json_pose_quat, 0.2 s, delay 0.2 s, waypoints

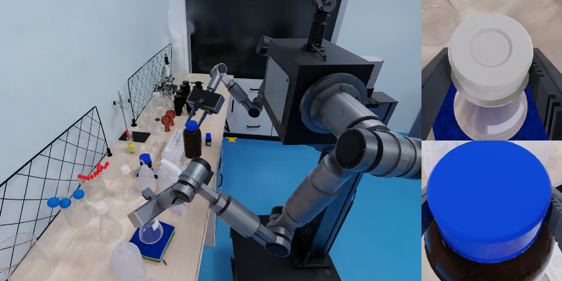R 446 -239 250, 46 63 -63, 81 -59 0, 53. L 592 161 176, 47 -49 -73, -71 -70 1, 36. Base. Camera 402 694 806, -4 -82 -56, -100 4 0
{"right": {"position": [0.446, -0.239, 0.250], "rotation": [0.194, -0.803, -0.409, -0.387], "gripper": 0.053}, "left": {"position": [0.592, 0.161, 0.176], "rotation": [0.145, 0.859, -0.359, 0.335], "gripper": 0.036}, "base": [0.000, 0.000, 0.000]}

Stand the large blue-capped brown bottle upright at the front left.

{"right": {"position": [0.417, -0.232, 0.178], "gripper": 0.011}, "left": {"rotation": [0.141, 0.860, -0.359, 0.334], "gripper": 0.000}}
